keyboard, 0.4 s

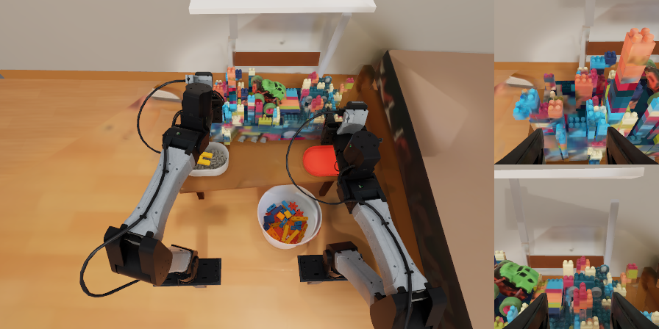R 244 563 487, -2 1 100, 100 0 2, 42. L -119 579 548, -3 40 92, 100 1 3, 42. Camera 927, 0 87 50, 100 0 0

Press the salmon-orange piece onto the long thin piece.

esc
